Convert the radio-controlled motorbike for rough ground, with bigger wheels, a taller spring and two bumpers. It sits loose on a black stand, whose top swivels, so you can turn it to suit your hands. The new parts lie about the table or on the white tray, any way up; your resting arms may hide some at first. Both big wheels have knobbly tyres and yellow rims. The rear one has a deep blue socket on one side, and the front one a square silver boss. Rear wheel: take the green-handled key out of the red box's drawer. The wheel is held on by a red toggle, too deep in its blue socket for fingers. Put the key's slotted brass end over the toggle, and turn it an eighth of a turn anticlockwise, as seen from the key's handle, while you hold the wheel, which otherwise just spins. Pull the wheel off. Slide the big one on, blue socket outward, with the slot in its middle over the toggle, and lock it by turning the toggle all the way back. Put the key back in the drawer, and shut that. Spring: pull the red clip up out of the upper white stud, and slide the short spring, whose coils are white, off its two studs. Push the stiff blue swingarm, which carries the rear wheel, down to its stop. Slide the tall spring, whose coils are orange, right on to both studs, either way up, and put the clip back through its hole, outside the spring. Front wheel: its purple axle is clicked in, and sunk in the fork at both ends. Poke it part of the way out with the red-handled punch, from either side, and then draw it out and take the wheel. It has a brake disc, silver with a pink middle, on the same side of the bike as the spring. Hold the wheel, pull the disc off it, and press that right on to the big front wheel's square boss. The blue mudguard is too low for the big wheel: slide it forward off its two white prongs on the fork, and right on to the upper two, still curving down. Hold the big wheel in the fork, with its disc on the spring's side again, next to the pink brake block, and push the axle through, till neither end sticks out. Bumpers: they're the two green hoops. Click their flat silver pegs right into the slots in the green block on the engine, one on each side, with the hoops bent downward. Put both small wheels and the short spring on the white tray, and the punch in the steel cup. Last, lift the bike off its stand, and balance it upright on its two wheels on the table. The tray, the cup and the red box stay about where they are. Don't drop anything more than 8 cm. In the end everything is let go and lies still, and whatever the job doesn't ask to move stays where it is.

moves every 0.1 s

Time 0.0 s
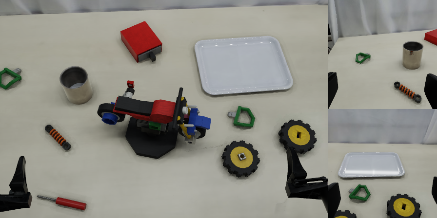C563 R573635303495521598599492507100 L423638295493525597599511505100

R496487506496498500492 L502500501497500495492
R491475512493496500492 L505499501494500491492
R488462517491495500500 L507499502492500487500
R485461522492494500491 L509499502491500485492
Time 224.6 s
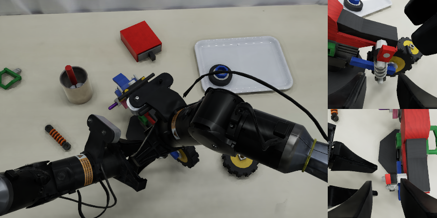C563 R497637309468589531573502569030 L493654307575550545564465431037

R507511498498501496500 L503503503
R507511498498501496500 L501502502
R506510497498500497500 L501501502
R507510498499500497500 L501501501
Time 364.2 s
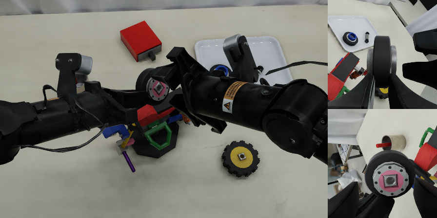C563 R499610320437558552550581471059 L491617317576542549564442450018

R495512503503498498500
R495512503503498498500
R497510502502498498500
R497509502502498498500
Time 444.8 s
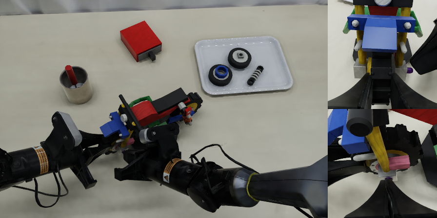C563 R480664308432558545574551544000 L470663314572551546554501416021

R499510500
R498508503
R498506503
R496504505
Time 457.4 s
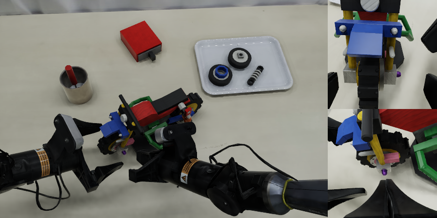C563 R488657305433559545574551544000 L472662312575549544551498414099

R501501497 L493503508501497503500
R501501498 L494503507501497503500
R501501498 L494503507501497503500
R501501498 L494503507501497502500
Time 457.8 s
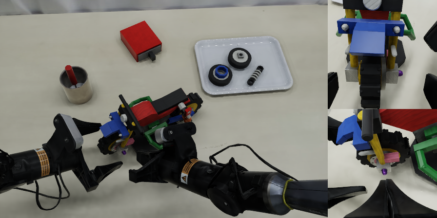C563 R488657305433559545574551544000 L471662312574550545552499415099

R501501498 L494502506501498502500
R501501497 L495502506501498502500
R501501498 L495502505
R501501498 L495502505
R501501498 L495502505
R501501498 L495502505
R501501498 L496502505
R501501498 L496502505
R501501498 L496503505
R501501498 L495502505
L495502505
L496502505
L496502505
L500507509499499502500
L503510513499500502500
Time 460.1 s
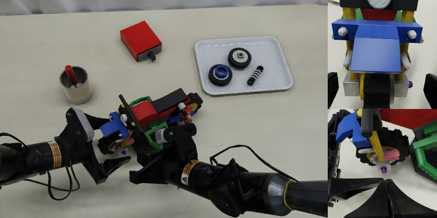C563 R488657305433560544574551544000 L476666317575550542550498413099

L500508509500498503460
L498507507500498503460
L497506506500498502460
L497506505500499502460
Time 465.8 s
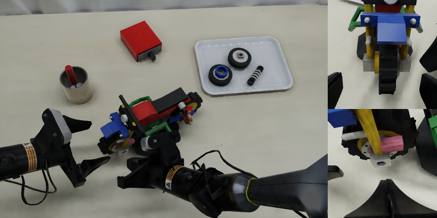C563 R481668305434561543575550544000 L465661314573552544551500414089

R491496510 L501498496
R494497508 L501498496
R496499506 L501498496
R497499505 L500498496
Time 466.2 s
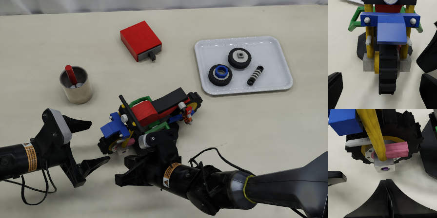C563 R480667306433561543574551544000 L465661314573552544551500414089

R496499505 L500498496
R496499505 L501498496
R496499505 L501498496
R496498505 L501498496
R496498505 L500498496
R497498505 L501498496
R498499504 L501498496
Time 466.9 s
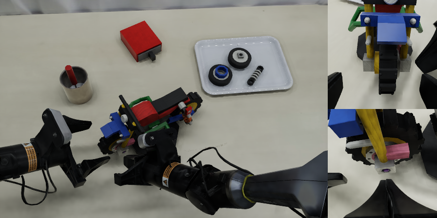C563 R480667306433560543574551544000 L465661314573552544551500414089

R498499504 L501498496
R498499504 L500498496
R498499504 L500498496
R498499504 L501498496
R498499503 L501498496
R498498503 L501498496
R498498503 L501498496
R498498503 L501498496
R498498503 L500498496
R497498505 L500498496
R496498507 L501498496
R495497508 L501498496
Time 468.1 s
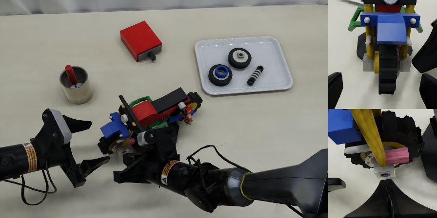C563 R479667307433560543574551544000 L465661314573552544551500414089

R495498508 L501498496
R496499507 L500498496
R497500507 L501498496
R498500506 L501498496
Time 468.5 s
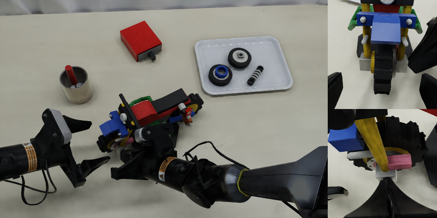C563 R478667309432559543573551545000 L465661314573552544551500414089

R499500505 L501498496
R500500504 L500498496
R500500504 L500498496
R500500504 L501498497
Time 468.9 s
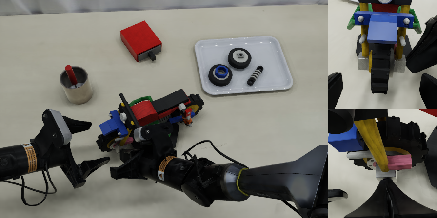C563 R478667309432560543573551545000 L465661313573552544551500414089

R500500504 L501498497
R500500503 L501498497
R500500503 L501498498
R500500504 L501498498
R500500503 L501498498
R500500503 L500498498
R500500503 L500498498
R500500503 L501498498
R500500503 L501498497
R509492497 L501498498
R519484490 L500499498
R527478484 L500499498
R531477480 L501499498
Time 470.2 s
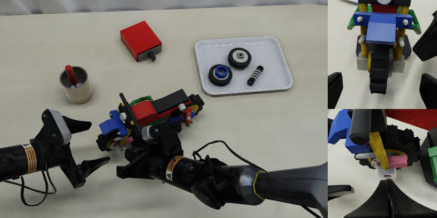C563 R482661308432558544573553544000 L465661313573552544551500414089

R522487483 L501499498
R513496488500499497500 L501499498
R506502492500499497500 L501499498
R505503492 L501499498
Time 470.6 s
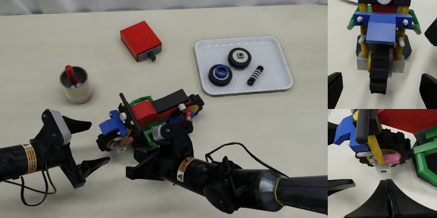C563 R486658307433558545574552542000 L465661313573552544551500414089

R503503492 L500499498
R503503492 L500499498
R503503492 L501499498
R503503492 L501499498
R503503492 L501499498
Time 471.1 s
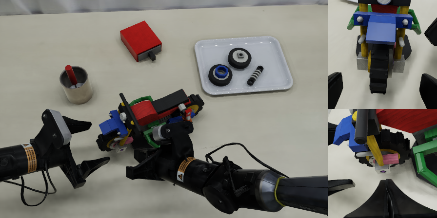C563 R486658307433559546574552542000 L465661313573552544551500414089

R503503492 L500499498
R502502493 L500499498
R501501496 L501499498
R501500497 L501499498
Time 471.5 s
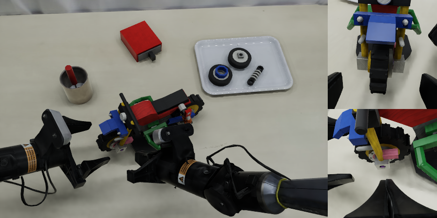C563 R487659305433559545574551543000 L465661313573552544551500414089

R501500497 L501499498
R501501498 L501499498
R501501498 L500499498
R501501498 L500499498
R501501498 L501499498
R501501498 L501499498
R501501498 L501499498
R501501498 L500499498
R501501498 L500499498
R501501498 L504500501500501499500
R501501498 L508502503501503500500
L510504506502503500500
L511505508502503500500
R492505499500500500514 L507503507502502500460
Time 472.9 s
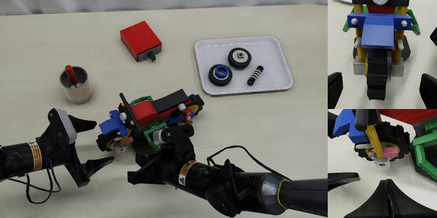C563 R487659305433560544574551544002 L468662314574552542549501413082

R485511499500500500508 L504501505501501499460
R480514500500500500509 L502500503501501499460
R478511503501500502505 L502500502500501499460
R479506504502500503500 L502499502501500499460
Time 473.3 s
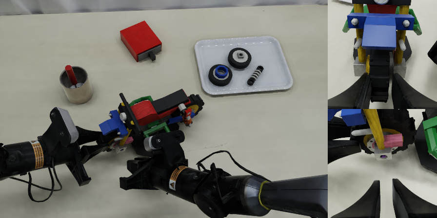C563 R483664303434562543575550543013 L468663315574552542548501412023

R481504506502501503500 L502499502500500499475
R483502507502501503500 L502499501500500499480
R485501508502501503500 L502499501500500499480
R489499507 L502499501500501499480
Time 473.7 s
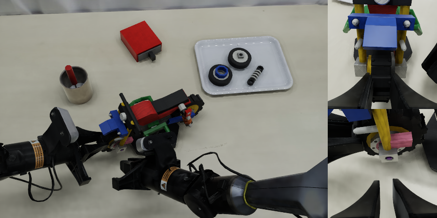C563 R480666304434561543575550543014 L468663315574552542548502412021

R490497508 L502499501
R490496510 L502499501
R490496512 L502499501
R492497510 L502499501
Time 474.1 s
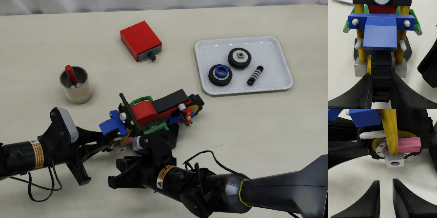C563 R477666305433560543574550545014 L468663315574552542548502412021

R494498509 L502499501
R496499507
R497500506
R497500505
R497500505
R497500505
R497499505
R497499505
R497500505
R497499505
R497499505
R497499505
R497499505
R496500508
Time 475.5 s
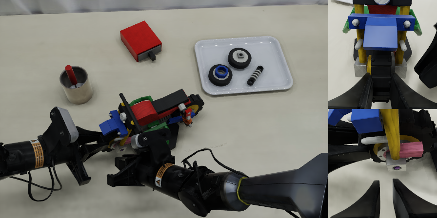C563 R477666306433560544574551545014 L468663315575552542548501412021

R496501509
R496502510
R496502509
R497501506
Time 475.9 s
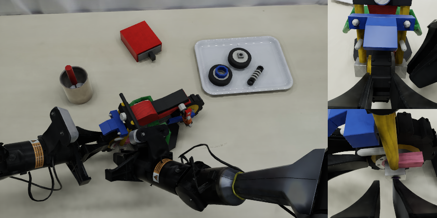C563 R476666308433559544574551544014 L468663315575552542548501412021

R498500504
R499500503
R499500503
R499500503
R499499503
R499499503
R499499503
R499499503
R499499503
R499499503
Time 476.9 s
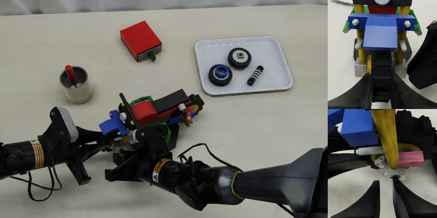C563 R475667308433560543574551544014 L468663315575552542548501412021

R499499503
R499498503
R500498502
R500497502
R500497502
R500496502
R501494501
R500494504
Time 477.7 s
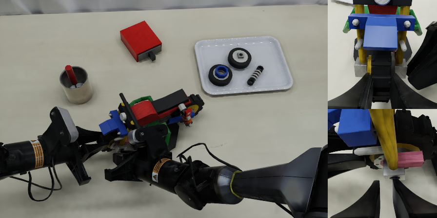C563 R475667308433560543574551544014 L468663315575552542548501412021

R499495505
R499495507
R498494509
R498494508
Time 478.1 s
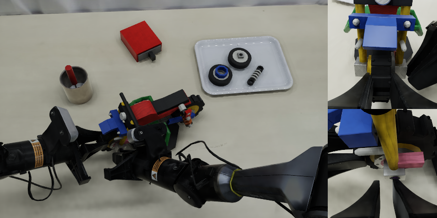C563 R475667308433561542574550545014 L468663316575552542548501412021

R499494508 L502499499
R499494507 L502499499
R499494507 L502499499
R499494507 L502499499
R499494507 L502499499
R499494507 L502499499
R499495507 L502499499
R499495506 L502499499
R499495506 L502499498
R499495505 L502500498
R499495505 L502500498
R499495506 L502499498
R499495505 L502499498
R499495505 L502500498
R499495505 L502500498
R499495505 L502499498
R499495505 L502500498
R499495505 L502500498
R500495503 L502499498
R502495500 L502499498
R502496499 L502500498
R503496497 L502500498
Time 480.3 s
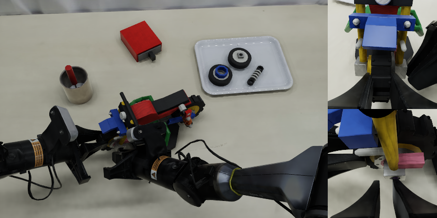C563 R475667309433561542574550544014 L468663316575552542548502412021

R504496494 L502500498
R504496493 L502500498
R504496494 L502499498
R503496494 L502499498
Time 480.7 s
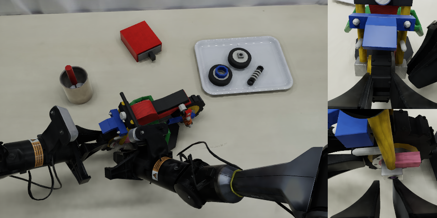C563 R476667309433561543574551543014 L468663316575552542548502412021

R502497494 L502500498
R502497494 L502500499
R501497494 L502499499
R501497494 L502499498
R501497494 L502500499
R501497494 L502500499
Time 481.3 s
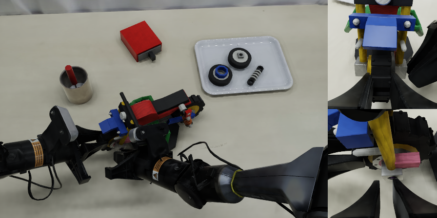C563 R476667309433560544574551543014 L468663316575552542548501412021

R501497494 L502499498
R501498494 L502499498
R500500494 L502500499
R501503494 L501500499
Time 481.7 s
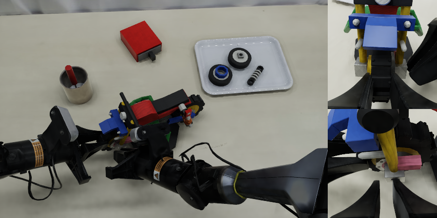C563 R476665309432559545574551544014 L468663316575552542548501412021

R501503495
R501503495
R501503495
R500505496
R498506497
R498506496
R498506496
R499506496
R499505496
R499505496
R499506496
R499506496
R499505496
R499506496
R499506496
R499505496
R499505496
R499505496
R498506497
R498507497
R498506499
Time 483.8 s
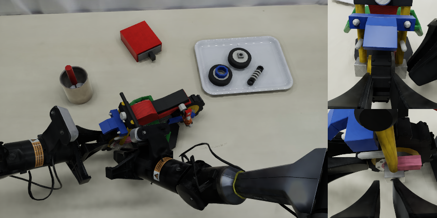C563 R476666309432558545574551544014 L468663316575552542548501412021

R497506500
R497505501
R496505503
R496505504
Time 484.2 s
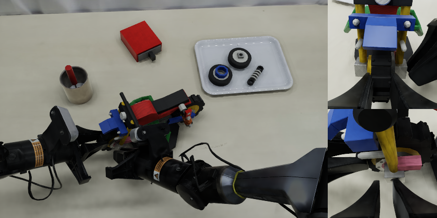C563 R476666309432558545573551544014 L468663316575552542548502412021

R495504505
R495504505 L502499499
R496504504 L502499498
R496504504 L502499498
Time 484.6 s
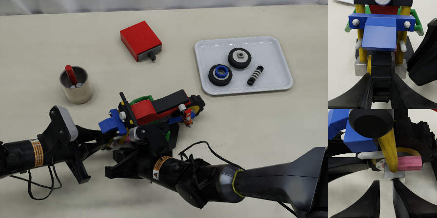C563 R475666309432559544573551545014 L468663316574552542548502412021

R496504504 L502499498
R496504504 L502499498
R496504504 L502499498
R496504504 L502499498
R496504504 L502499498
R496504504 L502499498
R496504504 L502499498
R496503504 L502499498
R496503504 L502499498
R496503504 L502499498
R496504504 L502499498
R496505504 L502499498
R496506503 L502499498
R495507503 L502498498
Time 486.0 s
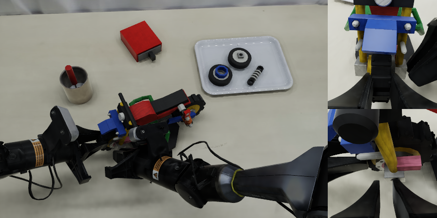C563 R475666309432559544574551545014 L468663316574552542548502412021

R495506503 L501498498
R495505503 L501498498
R496505503 L501498499
R496505503 L501498499
R495505503 L501498498
R496505503 L502498498
R496505503 L501498499
R496505503 L501498499
R496505503 L501498498
R496505503 L501498498
R496505503 L501498499
R496505503 L501498498
R496505503 L501498499
R498503500 L502498499
R501500496 L501498498
R504495491 L501498498
